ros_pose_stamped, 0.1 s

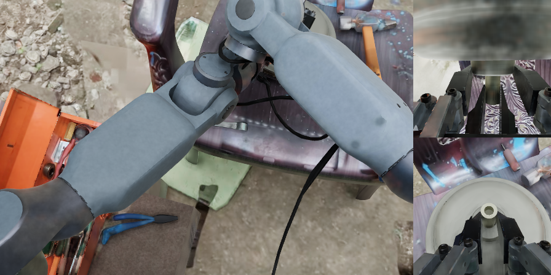R 732 -100 75, 46 -27 -85, -52 -85 -1, 15. L 727 -95 51, 66 -54 -51, 63 78 -1, 41. Camera 301 18 859, 24 6 -97, 0 -100 -6
right_pose: {position: {x: 0.7323, y: -0.0996, z: 0.0748}, orientation: {x: 0.924, y: -0.263, z: 0.268, w: 0.069}}
right_gripper: {position: 0.0155}
left_pose: {position: {x: 0.7268, y: -0.0951, z: 0.0511}, orientation: {x: 0.286, y: 0.822, z: -0.170, w: 0.463}}
left_gripper: {position: 0.0407}

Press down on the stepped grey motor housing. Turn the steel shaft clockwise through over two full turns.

right_pose: {position: {x: 0.7324, y: -0.1016, z: 0.0747}, orientation: {x: 0.924, y: -0.266, z: 0.266, w: 0.070}}
right_gripper: {position: 0.0000}
left_pose: {position: {x: 0.7270, y: -0.0950, z: 0.0512}, orientation: {x: 0.285, y: 0.822, z: -0.170, w: 0.463}}
left_gripper: {position: 0.0202}
